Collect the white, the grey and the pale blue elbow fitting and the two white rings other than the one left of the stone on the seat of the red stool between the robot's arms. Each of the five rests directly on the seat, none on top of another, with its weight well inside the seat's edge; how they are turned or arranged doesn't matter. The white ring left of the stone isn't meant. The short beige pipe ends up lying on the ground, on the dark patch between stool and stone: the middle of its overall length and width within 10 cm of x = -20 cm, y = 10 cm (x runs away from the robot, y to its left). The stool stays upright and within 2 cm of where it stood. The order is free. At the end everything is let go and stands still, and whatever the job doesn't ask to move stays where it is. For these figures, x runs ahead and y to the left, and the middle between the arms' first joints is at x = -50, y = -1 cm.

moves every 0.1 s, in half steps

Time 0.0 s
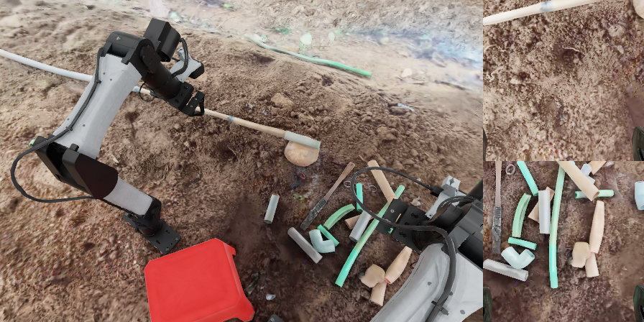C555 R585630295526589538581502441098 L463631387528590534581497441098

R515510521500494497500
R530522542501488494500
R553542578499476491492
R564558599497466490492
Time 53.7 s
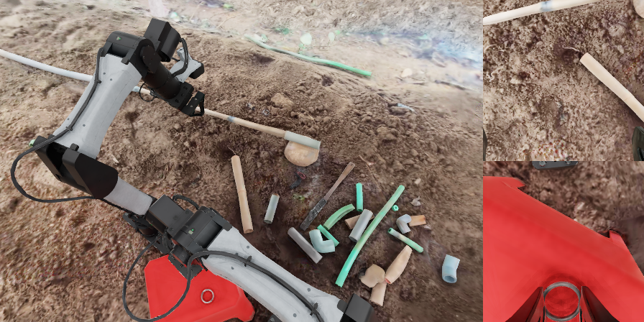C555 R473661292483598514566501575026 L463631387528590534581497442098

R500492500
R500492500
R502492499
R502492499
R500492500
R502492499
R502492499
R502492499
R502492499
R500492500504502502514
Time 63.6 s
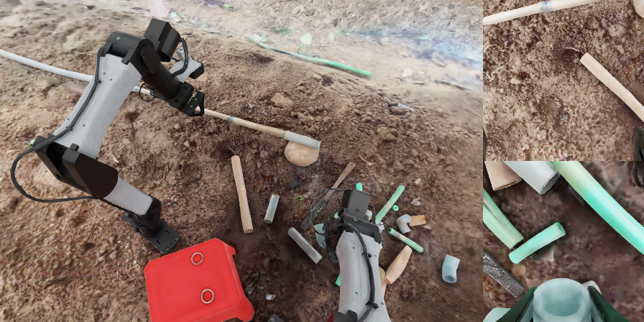C555 R566685309519595523512521403034 L463631387528590534581497442098

R498468501509500496490
R501492509503500498490
R501498509
R501496509
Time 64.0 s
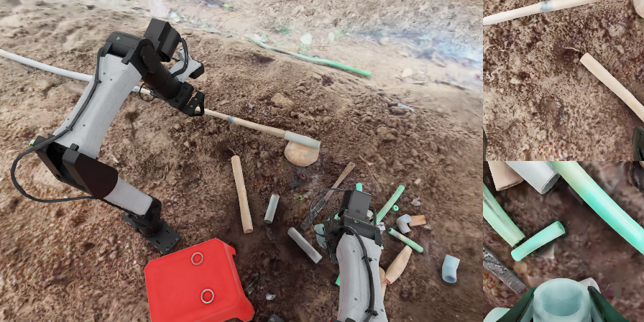C555 R566684309519595523512521403034 L463631387528590534581497442098

R500492507
R500490507
R500490507
R500490507
R500490507
R500490507
R500490507
R500490507
R502490506
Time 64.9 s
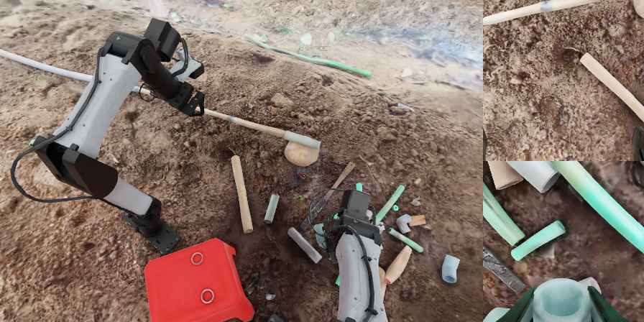C555 R565684309519595523511521403034 L463631387528590534581497442098

R502492506
R502494503
R502494503
R501494502
R501494502
R501494502
R501494502
R501494502
R501494502
R501494502
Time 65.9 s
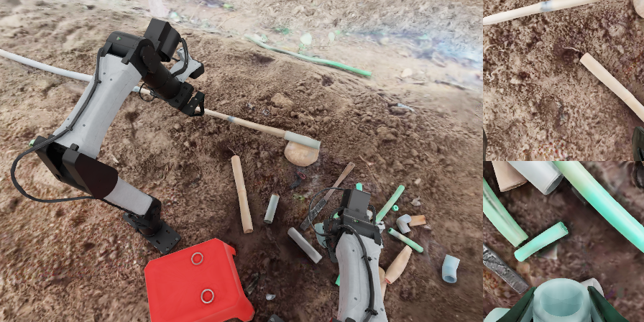C555 R566684309520595524512522403034 L463631387528590534581497442098

R501496502
hold
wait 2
R486478498
R471456494
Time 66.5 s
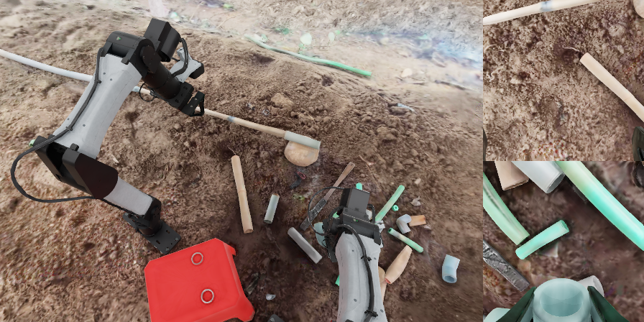C555 R564682309520595524512522403034 L463631387528590534581497442098

R443428489503492500490
R425412487503486500490
R400414483505468504490
R385424484505454507490
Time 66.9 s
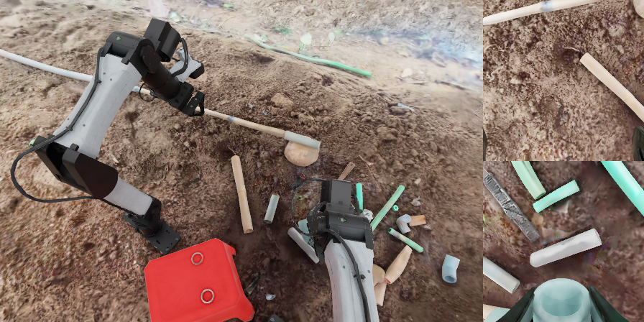C555 R552669307517595527523522405034 L463631387528590534581497442098

R376438478500444507490
R369446478499438508490
R366452478495436511490
R365454473494434509490
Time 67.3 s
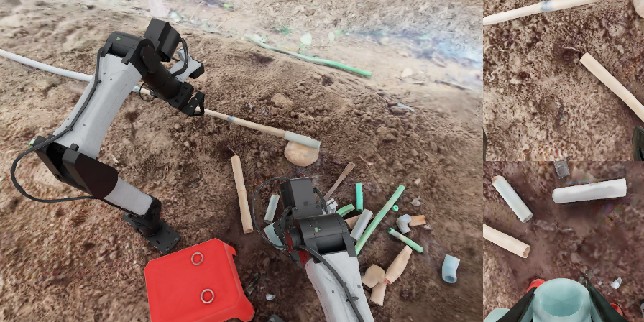C555 R528656302503595532557524422034 L463631387528590534581497442098

R365456473491434509490
R365464473487432507490
R364472474485432503490
R364476472484430502490
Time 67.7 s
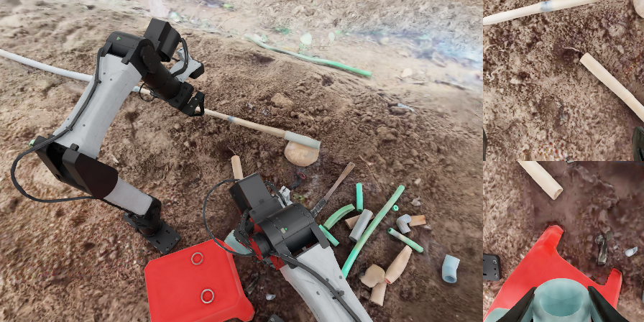C555 R505647298489595528582524449034 L463631387528590534581497442098

R365480469483430497490
R366484468481430494490
R366490468480430492490
R369496468479430491490
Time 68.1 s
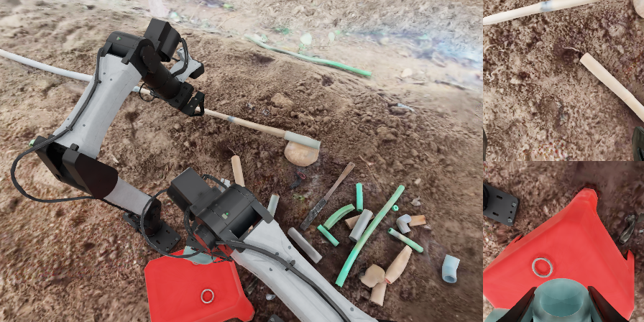C555 R485642294484597518595520477034 L463631387528590534581497442098

R374516468479432488490
R379536468479434488490
R413568474482452488490
R444590481484468492490
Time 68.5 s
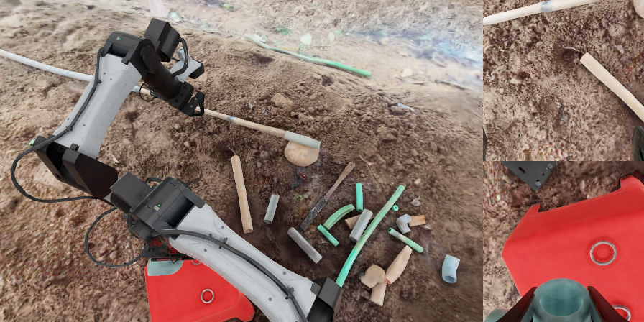C555 R464646291485599506598515509034 L463631387528590534581497442098

R477584485488482494490
R497580482486490490490
R504566482487494492490
R506554484488494494490
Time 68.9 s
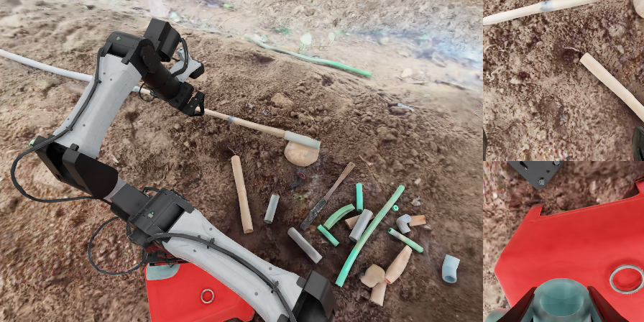C555 R461655291486599504598513512034 L463631387528590534581497442098

R507538483489494495490
R506526484489494495490
R507520485490496497490
R507518485490496497490
R507518485492496496490
R507518485492496496490
R506518484490496497490
R506518484490496497490
R506518484490496497490
R506518484490496497490
R506518484490496497490
R506518484490496497490
R506518484490496497490
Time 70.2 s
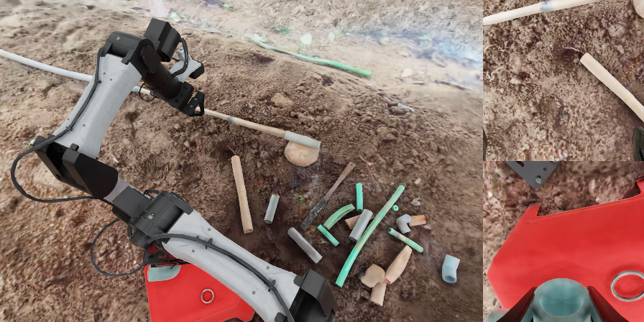C555 R462657290487599504598513513034 L463631387528590534581497442098

R507518485490496497490
R505516487493496497490
R504510492
R503506493
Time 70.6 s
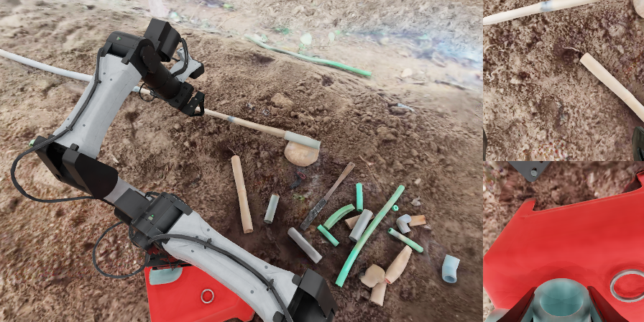C555 R462658289488599501598512514034 L463631387528590534581497442098

R501504494
R501504494
R502504496
R502504496497498500514
R502504496497498500512
R502504496497498500510
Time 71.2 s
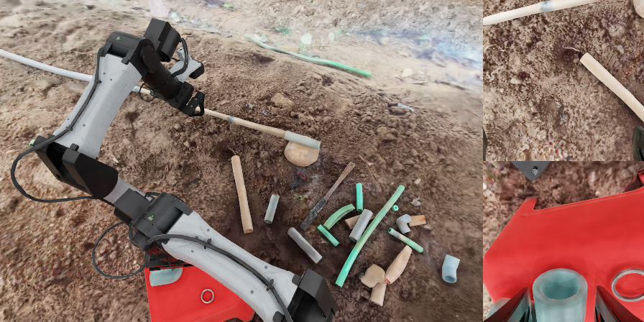C555 R462658289488599501598512514045 L463631387528590534581497442098

R503504498
R503504498
R503504498
R511480495505500507500
R517454490508500514500
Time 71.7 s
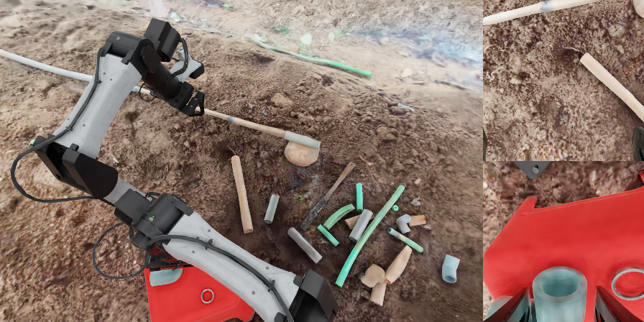C555 R462657289486599501598514515045 L463631387528590534581497442098

R534412486517500527500
R547382483523500535500
R594412501523498518500
R633454521519498499500
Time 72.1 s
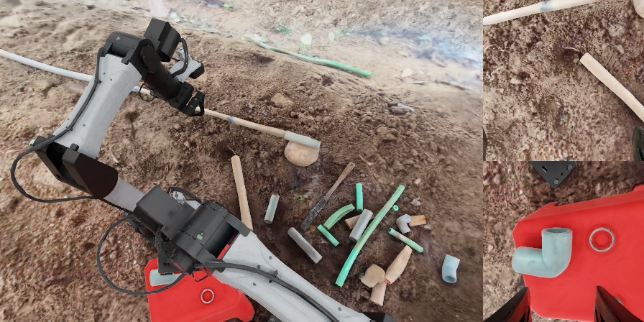C555 R469640286469594512594529518045 L463631387528590534581497442098

R658498542516498478500
R660516548515492470500
R664522550516488467500
R667522548516486467500
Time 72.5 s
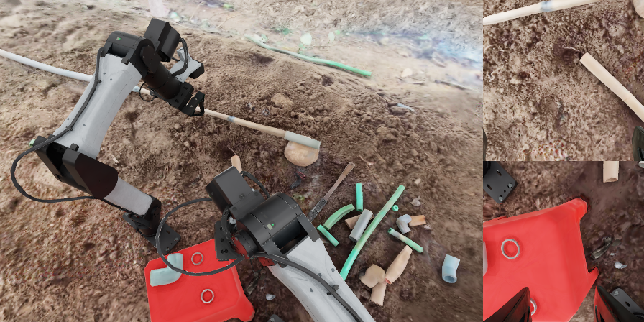C555 R499640294480596521597517515045 L463631387528590534581497442098

R669526544516484467500
R668528539513482466500
R666532539508478467500
R662536541507476468500
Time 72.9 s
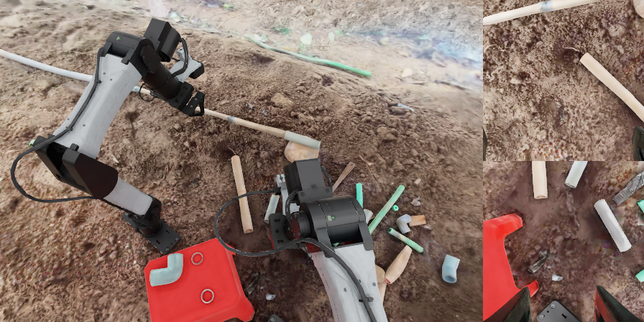C555 R527643302493595529599503514045 L463631387528590534581497442098

R658542539502474472500
R656546536499474474500
R652554537497474478500
R649562536492474481500
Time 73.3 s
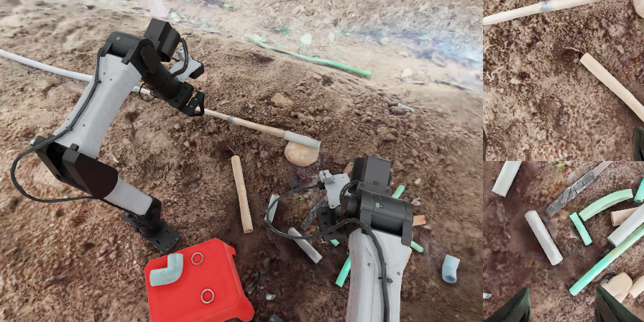C555 R552648309505594534598488516045 L463631387528590534581497442098

R644566532491476487500
R644568532492478489500
R647570530491480491500
R651570529491484491500
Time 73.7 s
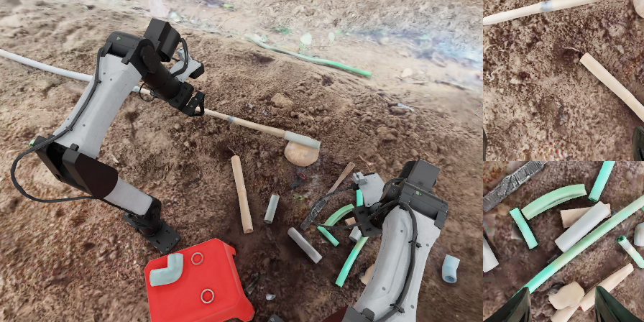C555 R581660315512594531595481523045 L463631387528590534581497442098

R653564536496484491500
R653556538497486490500
R653556538497486490500
R653560538497486490500
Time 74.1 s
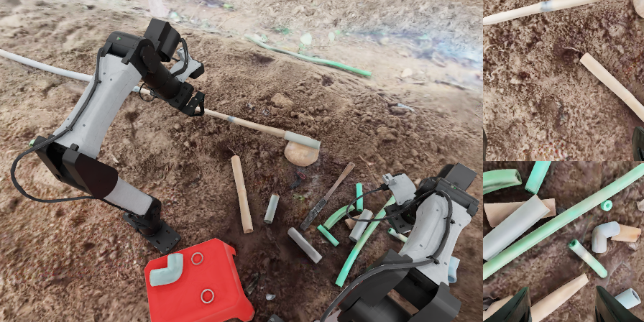C555 R604668321516594530593476527045 L463631387528590534581497442098

R652568537497488492500
R648576535497490495500
R616594525491492501500
R585610516489492508500
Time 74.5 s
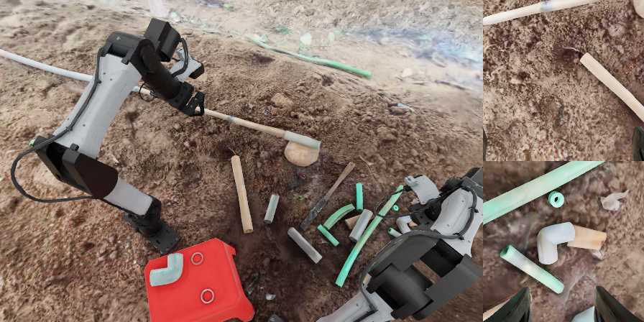C555 R629682327518594528591473532045 L463631387528590534581497442098

R543600511488492511500
R516584508491494511500
R505550504494496509500
R507526503
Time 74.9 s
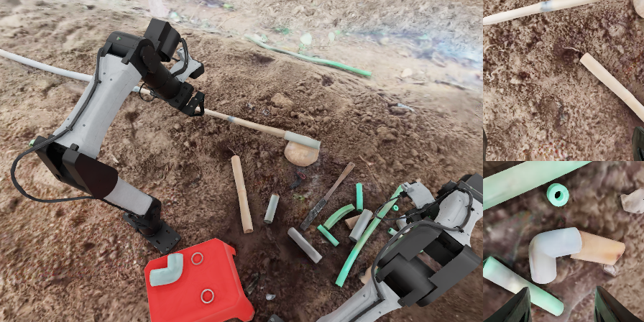C555 R632693328513596524591479535045 L463631387528590534581497442098

R508516501
R506516498
R503520498
R503520498
R503520498
R505520497
R503520498
R503520498
R503520498
R505520497
R505520497
R502538496496502508500
R499554496494502512500
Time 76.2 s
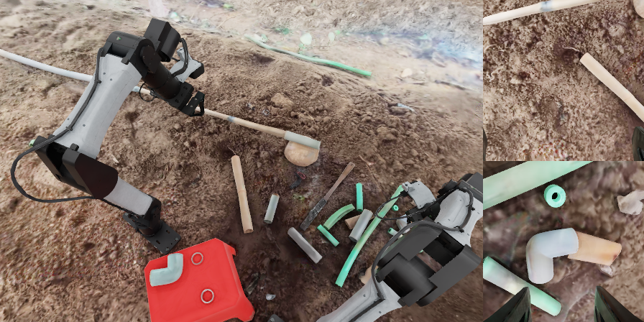C555 R632692329514596524591478536045 L463631387528590534581497442098

R498570494490502514500
R496576491489502515500
R497570490490502514500
R497560490492504513500
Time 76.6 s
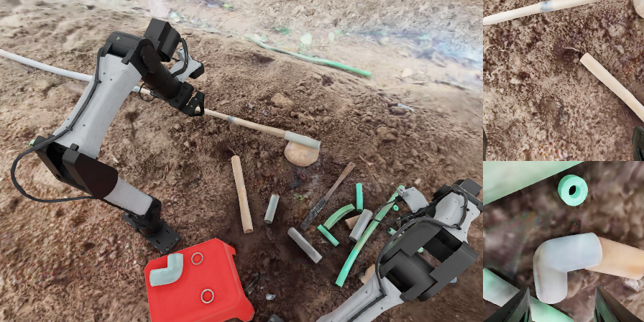C555 R631702328508598519592485537045 L463631387528590534581497442098

R499550491493504510500
R500544493494502509500
R501540492496502508500
R501536492496502508500
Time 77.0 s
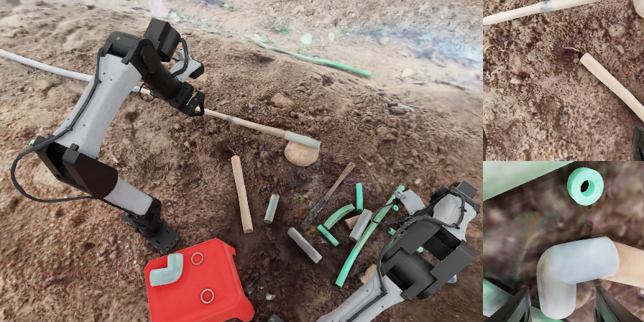C555 R630705328506598518592488537045 L463631387528590534581497442098

R500532493496502508500
R501530494497502507500
R502526496496502505500
R501526494497502507500
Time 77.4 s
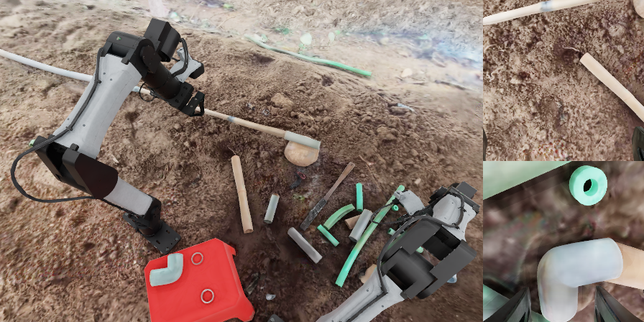C555 R630706327506598517592488537045 L463631387528590534581497442098

R501524494497504507500
R501524494496504505500
R501524494496502505500
R503524493496502505500
R503524493496502505500
R503524493496504505500
R503524493496504505500
R503524493496502505500
R503524493496502505500
R499526496496502505500
R497528495496504505500
R495528493497504507500
R493530493497502507500
R493530493497502507500
R491530491496502508500
R490530490496502508500
R490530490496502508500
R490530490496502508500
R490530490496502508500
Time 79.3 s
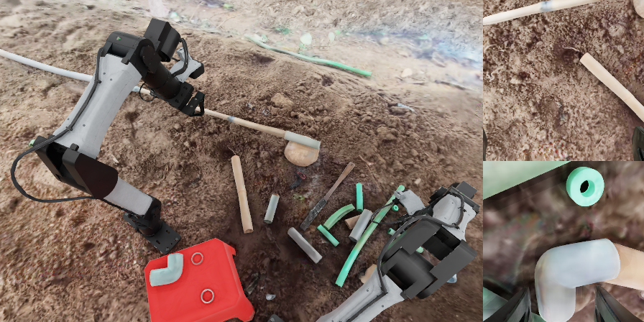C555 R631706328506598518592488537045 L463631387528590534581497442098

R490530490496502508500
R491528491496502508500
R493524493497502507500
R494516495
